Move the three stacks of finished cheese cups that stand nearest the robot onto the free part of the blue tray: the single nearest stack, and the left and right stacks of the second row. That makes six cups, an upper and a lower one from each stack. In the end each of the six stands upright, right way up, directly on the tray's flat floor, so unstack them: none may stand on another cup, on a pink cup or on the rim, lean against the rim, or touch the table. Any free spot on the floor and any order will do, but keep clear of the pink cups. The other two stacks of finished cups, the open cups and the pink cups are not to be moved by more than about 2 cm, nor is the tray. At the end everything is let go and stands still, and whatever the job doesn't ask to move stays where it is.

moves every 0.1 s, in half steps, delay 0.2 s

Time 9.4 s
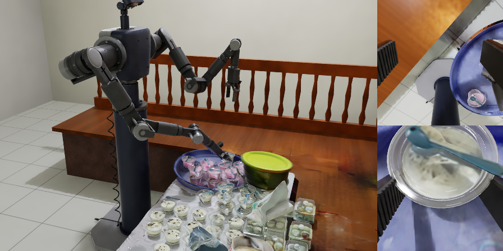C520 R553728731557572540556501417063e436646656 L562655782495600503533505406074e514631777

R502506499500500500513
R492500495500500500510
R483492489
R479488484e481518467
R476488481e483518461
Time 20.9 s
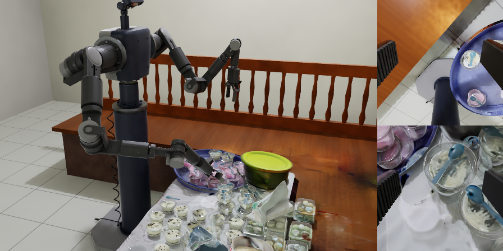C520 R529702622550571549570500428074e406633571 L562655782495600503533505406074e514631777

R507514440
R503510458
R502506478
R501502491
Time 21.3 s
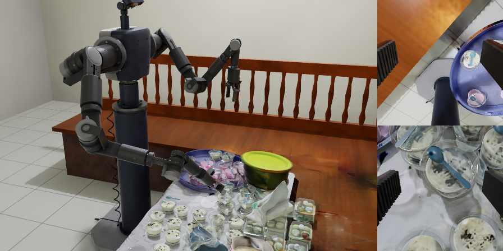C520 R529706606550572549569501428074e407632570 L562655782495600503533505406074e514631777

hold
hold
R502516499
R504532500
R507552506
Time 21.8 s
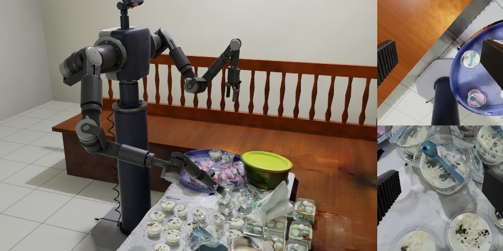C520 R530706604550572548569501428074e408632570 L562655782495600503533505406074e514631777

R508566510
R516556520
R523538526
R523520528
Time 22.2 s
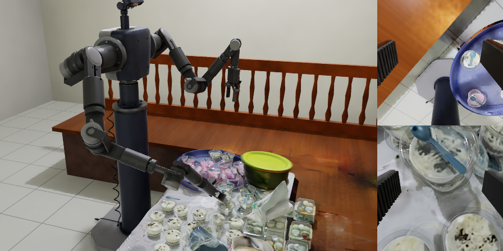C520 R532716605550572548569500428074e411635575 L562655782495600503533505406074e514631777

R522512524
R513504512500498500495
R504502505500498500495
R502500499500500500494
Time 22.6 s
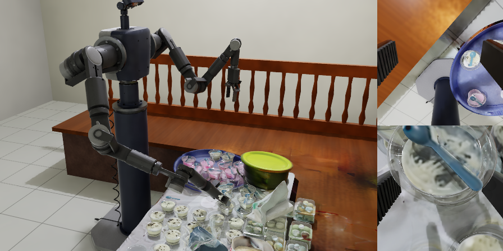C520 R536721609550572548569501428074e415638579 L562655782495600503533505406074e514631777

R500500500498500501494
R500502500498500501494
R499502498500500500494
R500500500500500500494
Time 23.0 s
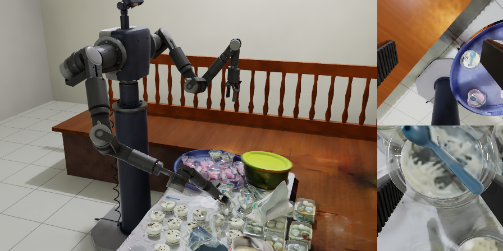C520 R536721609550572548569500428065e416637580 L562655782495600503533505406074e514631777

R500500500500500500495
R500500500500500500494
R500500500500500500507
hold
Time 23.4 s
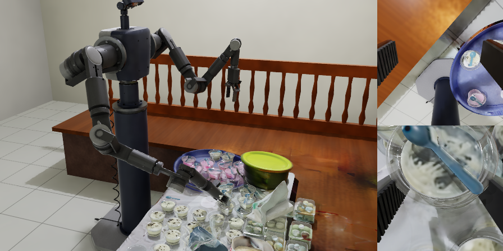C520 R536721609550572548569500428061e416637580 L562655782495600503533505406074e514631777

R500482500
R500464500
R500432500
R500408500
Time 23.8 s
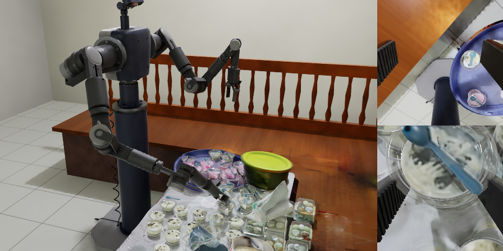C520 R536719610550572549569501428061e416637578 L562655782495600503533505406074e514631777

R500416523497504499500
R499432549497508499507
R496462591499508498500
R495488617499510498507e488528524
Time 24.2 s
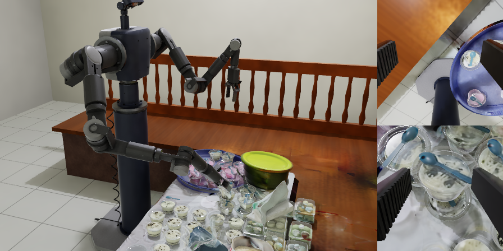C520 R537702613551572547567501425057e413633573 L562655782495600503533505406074e514631777

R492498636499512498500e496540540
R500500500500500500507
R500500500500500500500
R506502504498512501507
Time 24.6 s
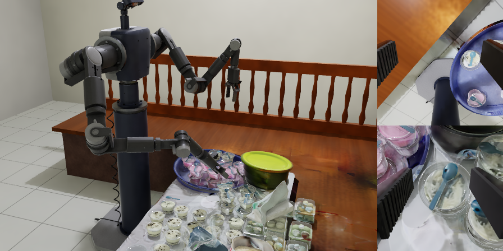C520 R536699633554572543562500421054e411636575 L562655782495600503533505406074e514631777

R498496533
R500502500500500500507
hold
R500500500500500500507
